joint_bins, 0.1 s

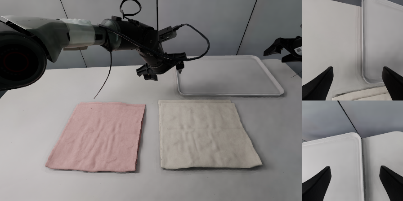R joints -30 144 -120 41 51 -41, 565 -500 78, 61 26 -75, -4 -93 -35, 82. L joints -39 136 -110 5 34 -46, 471 -68 84, 47 -33 -82, -4 -93 36, 82. Camera -1 -26 432, 70 3 -72, 0 -100 -5

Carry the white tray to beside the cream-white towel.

127 125 130 128 128 127 255 129 125 131 127 128 129 255
